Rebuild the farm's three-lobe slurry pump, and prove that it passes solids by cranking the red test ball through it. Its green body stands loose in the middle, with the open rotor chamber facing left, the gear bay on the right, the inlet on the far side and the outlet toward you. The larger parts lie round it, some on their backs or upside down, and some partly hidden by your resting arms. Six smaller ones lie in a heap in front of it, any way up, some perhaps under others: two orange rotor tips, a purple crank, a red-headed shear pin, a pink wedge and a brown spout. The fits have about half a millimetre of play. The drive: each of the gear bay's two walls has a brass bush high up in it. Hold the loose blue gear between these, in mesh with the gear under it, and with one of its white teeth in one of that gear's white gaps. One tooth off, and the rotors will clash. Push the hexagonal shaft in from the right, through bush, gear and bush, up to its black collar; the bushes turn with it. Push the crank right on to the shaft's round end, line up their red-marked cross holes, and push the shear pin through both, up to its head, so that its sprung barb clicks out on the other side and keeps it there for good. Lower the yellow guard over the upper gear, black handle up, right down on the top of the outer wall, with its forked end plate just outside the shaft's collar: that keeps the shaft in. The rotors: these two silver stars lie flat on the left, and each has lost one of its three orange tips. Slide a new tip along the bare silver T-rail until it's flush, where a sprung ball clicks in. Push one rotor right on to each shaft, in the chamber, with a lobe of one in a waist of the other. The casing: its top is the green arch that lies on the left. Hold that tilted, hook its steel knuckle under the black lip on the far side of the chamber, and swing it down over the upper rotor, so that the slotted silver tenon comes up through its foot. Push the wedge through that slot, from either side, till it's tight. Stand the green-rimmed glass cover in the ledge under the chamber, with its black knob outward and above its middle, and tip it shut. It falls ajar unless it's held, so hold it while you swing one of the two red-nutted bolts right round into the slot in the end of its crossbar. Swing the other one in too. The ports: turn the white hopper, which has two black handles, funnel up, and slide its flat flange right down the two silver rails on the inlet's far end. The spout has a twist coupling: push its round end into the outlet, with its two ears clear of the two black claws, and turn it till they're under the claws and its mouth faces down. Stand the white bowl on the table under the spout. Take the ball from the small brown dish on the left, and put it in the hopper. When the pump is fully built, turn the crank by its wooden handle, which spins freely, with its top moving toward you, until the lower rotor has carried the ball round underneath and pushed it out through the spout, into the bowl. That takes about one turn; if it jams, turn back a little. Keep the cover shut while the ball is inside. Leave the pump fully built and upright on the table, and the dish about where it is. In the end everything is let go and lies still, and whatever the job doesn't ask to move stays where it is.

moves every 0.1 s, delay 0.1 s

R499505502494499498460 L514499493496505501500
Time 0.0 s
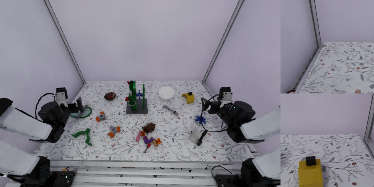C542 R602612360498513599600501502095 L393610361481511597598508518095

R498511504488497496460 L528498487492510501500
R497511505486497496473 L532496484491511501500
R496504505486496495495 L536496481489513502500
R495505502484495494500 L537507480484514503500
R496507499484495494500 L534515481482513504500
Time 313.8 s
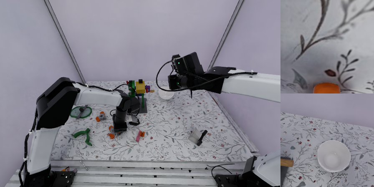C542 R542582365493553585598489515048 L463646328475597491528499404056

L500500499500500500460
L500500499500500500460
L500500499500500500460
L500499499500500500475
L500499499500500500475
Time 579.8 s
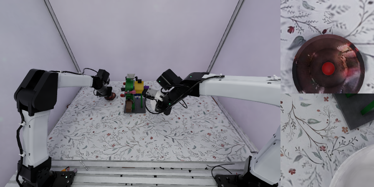C542 R517610335460589524541494591008 L435636394501587549600500499035

R469482472505484505500
R467482471505484505500
R470483475505486505500
R464487474505485506500
R459490476505484506500
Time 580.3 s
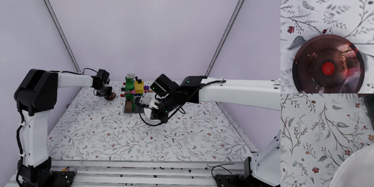C542 R509610321458589516526495597008 L435636394501587549600500499035

R461491482505486506500
R455500487505487507500
R450510493504488506500
R451513499504490506500
R448517503505490507500
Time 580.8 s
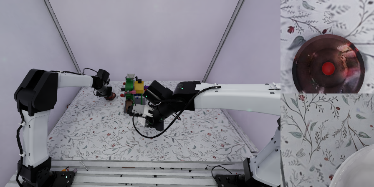C542 R501614313458590510514495599008 L435636394501587549600500499035

R446517507506491509500
R448511510506492510500
R446515511506492511500
R445517511506492511500
R448514510506493511500
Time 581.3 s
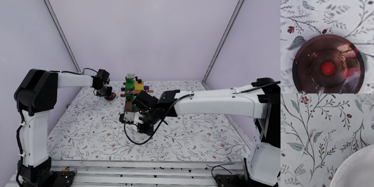C542 R493624314458591508510496599008 L435636394501587549600500499035

R447518511506493510500
R447520511506493510500
R451513511506493510500
R459512513505494510500
R467510514505494510500
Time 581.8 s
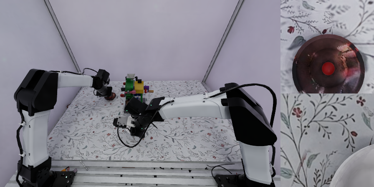C542 R484635316458590507508496600008 L435636394501587549600500499035

R469504522505495510500
R472502530506495510500
R474499537506496509500
R478497541505496509500
R480497535505496508500
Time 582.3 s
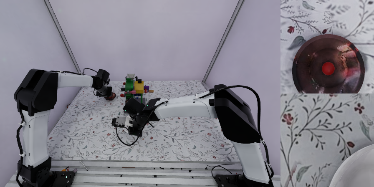C542 R481638321455589507506495600008 L435636394501587549600500499035

R482498528504496506500
R483499521504495505500
R483499519503495505500
R484500517503495505500
R485501515503495504500
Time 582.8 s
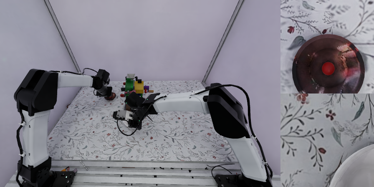C542 R479638329453588508506494600008 L435636394501587549600500499035

R486503516503496504500
R486504517503496504500
R486506516503496504500
R486504514503496505500
R486503511503496505500
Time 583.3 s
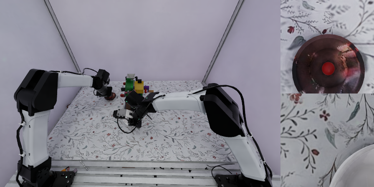C542 R479638332453588508506494600008 L435636394501587549600500499035

R487503509503496504500
R486503509503497504500
R486503509503497504500
R488503508503497504500
R492502506502498503500
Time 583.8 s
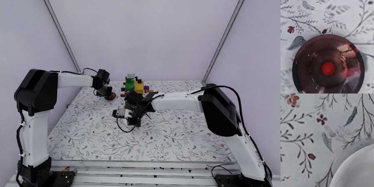C542 R478639333452587508504493600008 L435636394501587549600500499035

R495501504
R497501502
hold
hold
hold
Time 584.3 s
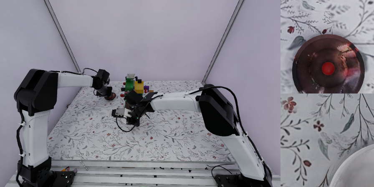C542 R476639335450586508502492600008 L435636394501587549600500499035

hold
R500500500500500500526
R500499501500500500526
R500499501500500500519
R501497501
R500496501
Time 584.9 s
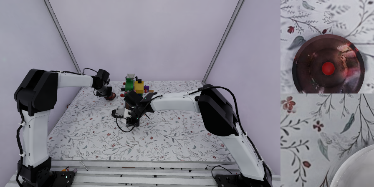C542 R476640335450586508502492600033 L435636394501587549600500499035

R500496501
R500496500
R500496500
R500497500
R500497500
R501497500
R501498500
R501498500
R501498500
R501498499
R501498499
R501498499
R501498499
R501498499
R501498499
R505486499500500499511 L500510506
R510474498500500499511 L500519513
R515461498500500500507 L501524516
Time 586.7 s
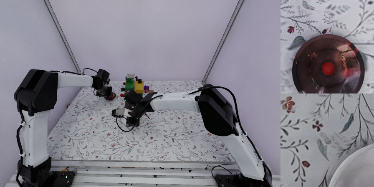C542 R476640335450586508502492600040 L435636394501587549600500499035

R517448499 L502529518
R526447499501500505500 L502528515
R535456496499500506500 L500523513
R542472493496499504500 L500517514
R543482494496499505500 L500514515
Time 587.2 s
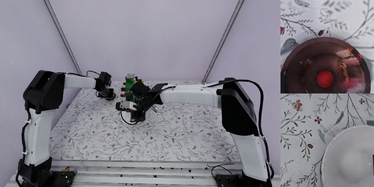C542 R487624335448585508504493600044 L436642397501588548600500498035

R542486495496498506500 L499516515
R543487492496498508500 L498519513
R539481500497497511500 L497518511
R536478506499497514500 L497515510
R534479510499496514500 L497512509
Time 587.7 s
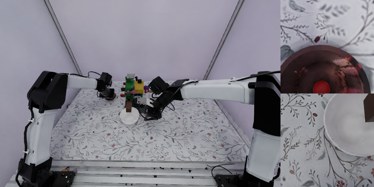C542 R504620334444583503505500600044 L437644399501587549600500498036

R532484516498496514500 L497510509
R528487519498495514500 L496511508
R527489521497495514500 L496511508
R524491523498494515500 L496511507
R522493525498494515500 L496508504
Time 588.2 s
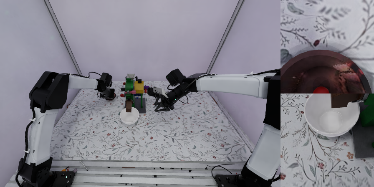C542 R520614347431572503506502600044 L437646400501587549600499498036

R519494527497494515500 L498503502
R517498529497494515500
R517502528497495515500
R518503526497495515500
R516501528498496516500
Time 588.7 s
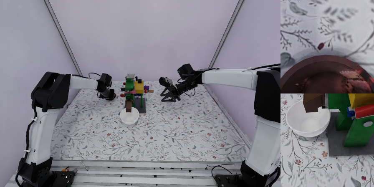C542 R530610362419559504505500600044 L436647401501587549600499499036

R513499531499496517500
R510500530499497516500
R504502519498497513500
R492503513498497510500
R483502510498497507500
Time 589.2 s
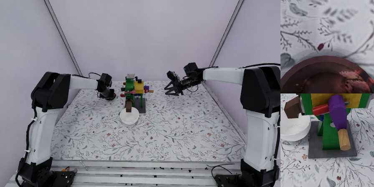C542 R536609373412548505505499600044 L436647401501587550600499498036

R480501512499497506500
R479504510498498505500
R479506506497498504500
R480508503496498504500
R481507504496498504500
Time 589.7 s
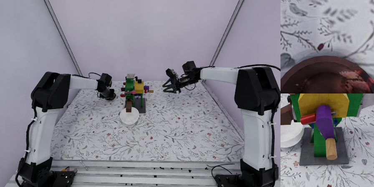C542 R532608379410544506505496600044 L436647401501587550600499498036

R483507504496498504500
R483507504496498503500
R483508502496498503500
R485508500496497503500
R487509497496497502500
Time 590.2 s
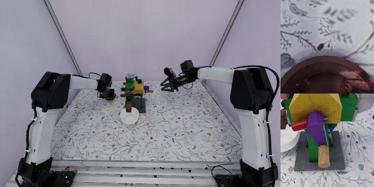C542 R530607382410542506505496600044 L436647401501587550600499498036

R489509497496498502500
R490509495495498502500
R490510495495498502500
R490510495495498502500
R491509495496498502500
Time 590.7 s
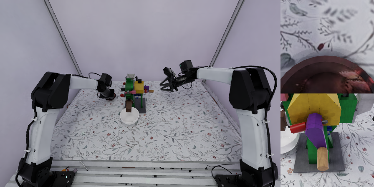C542 R529607382409541506505497600044 L436647401501587550600499498036

R494507496497498501500
R497503498
hold
hold
hold
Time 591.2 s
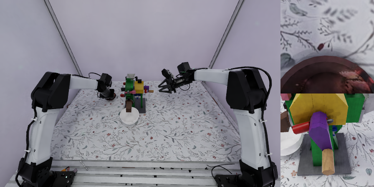C542 R527610381409540503503500600044 L436647401501587549600499498036

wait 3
L500500500500500500495
L500500500500500500495
L500500500500500500492
L500500500500500500492
L500500500500500500492
L500500500500500500492
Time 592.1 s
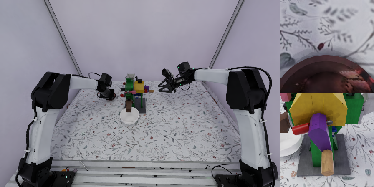C542 R527609381408540503503500600044 L436647401501587549600499498025

L500500500500500500492
L500500500500500500492
L500500500500500500492
L500500500500500500493
L500500500500500500495
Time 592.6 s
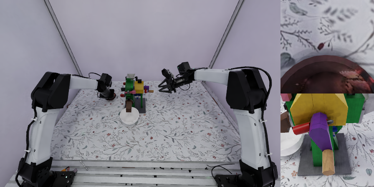C542 R527609381409540502503501600044 L436647401501587549600499498017

L500500500500500500495
L500500500500500500506
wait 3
L500485500
L500470499
L500455500
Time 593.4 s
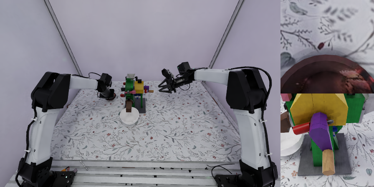C542 R527609381409540502503501600044 L436646401501587549600500498016

L500444499
L508431501503506497500
L516421503505512495500
L525418506508519492500
L530421506509524491500
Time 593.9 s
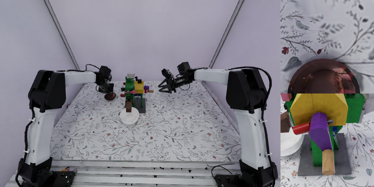C542 R527609381409540502503501600044 L439630404506587549600498492016

L533428503509527492500
L535431502509528492500
L536434501511529493500
L535438501512529493500
L535448498511529493500
